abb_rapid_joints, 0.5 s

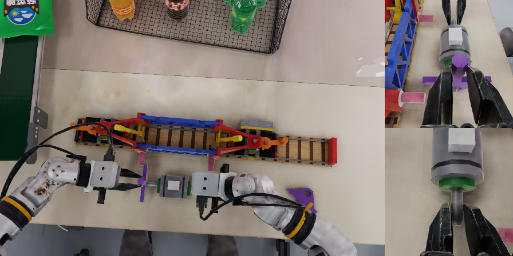R joints -35 -58 43 -31 26 43 45, 211 -45 33, 3 61 -80, 100 -4 1, 12. L joints -41 83 -60 -10 -52 -12 -55, 217 95 91, -3 -87 -49, -100 4 -2, 13. Camera 139 -29 850, 26 1 -97, 3 -100 0
T_ROB_R: MoveAbsJ [-34.7,-58.0,43.2,-31.0,25.8,43.3,44.9], vmax, fine, tool0;
T_ROB_R: g_MoveTo 11.5;
T_ROB_L: MoveAbsJ [-41.4,83.1,-59.9,-9.8,-52.4,-11.7,-54.8], vmax, fine, tool0;
T_ROB_L: g_MoveTo 13.2;

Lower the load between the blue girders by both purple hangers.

T_ROB_R: MoveAbsJ [-34.7,-58.0,43.2,-31.0,25.8,43.3,44.7], vmax, fine, tool0;
T_ROB_R: g_MoveTo 0.0;
T_ROB_L: MoveAbsJ [-43.3,81.3,-60.3,-12.6,-52.3,-7.3,-52.1], vmax, fine, tool0;
T_ROB_L: g_MoveTo 0.0;
